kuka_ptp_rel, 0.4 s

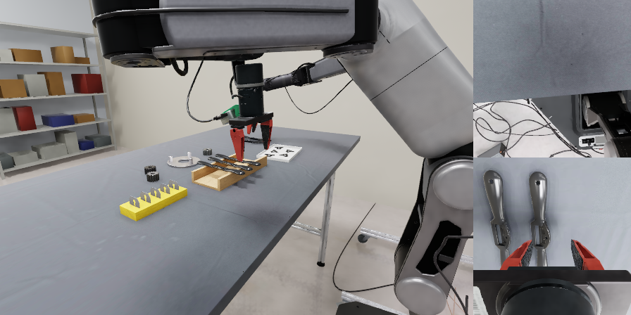R joints 28 132 -111 -7 -71 20, 537 -462 72, 13 2 -99, -3 100 1, 53. L joints -35 128 -18 5 88 -101, 179 223 184, -8 -5 -100, -16 -98 7, 98. Camera -85 760 353, 48 -82 -30, -86 -51 0

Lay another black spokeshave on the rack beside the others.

R: PTP_REL {A1 -2.11, A2 3.44, A3 -10.37, A4 2.34, A5 2.50, A6 -7.53}
R: GRIP(54.3)
